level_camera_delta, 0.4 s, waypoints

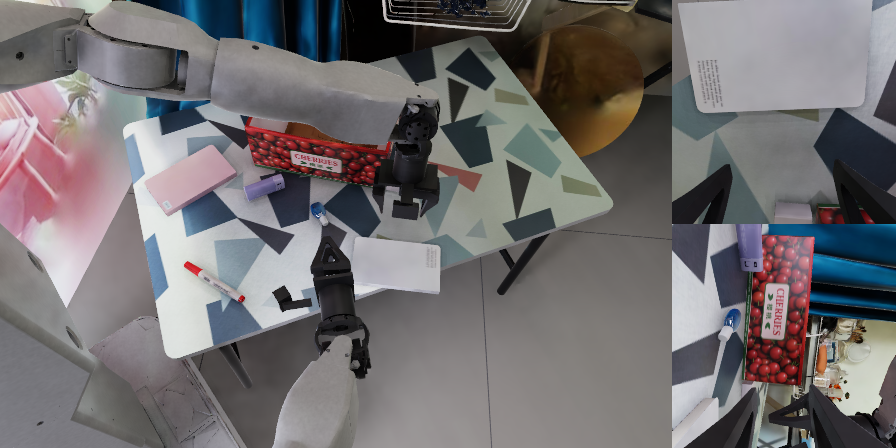R -11 779 421, -13 7 99, -7 -100 6, 37. L 128 786 509, -3 98 -20, -99 0 15, 72. Camera 869, 0 86 52, 100 0 0

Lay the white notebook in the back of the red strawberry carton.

R631567412507518508499 L500500498500500500501
